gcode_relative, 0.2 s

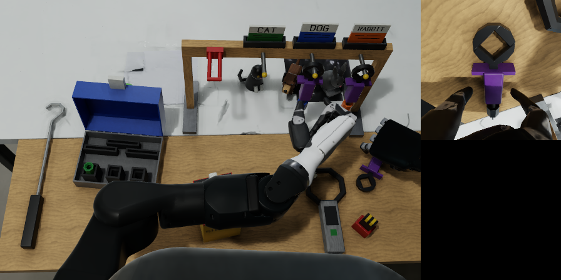R 512 -301 16, 30 -17 -94, 48 88 0, 48, tips 7 97 160, 5 164 175, 0 109 113, -18 110 112, -34 114 112. L 544 -133 168, 94 22 -25, 22 -97 -3, 39, tips 15 88 167, 17 149 174, 13 100 115, 31 105 113, 47 106 109. Camera 103 25 872, 45 3 -89, 7 -100 0

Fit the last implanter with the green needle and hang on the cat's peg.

T1 G91 G1 X1.9 Y-1.4 Z-5.2 A0.1 B-0.2 C0.0 S46.0
T2 G91 G1 X0.0 Y0.0 Z0.0 A0.0 B0.0 C0.0 S45.8
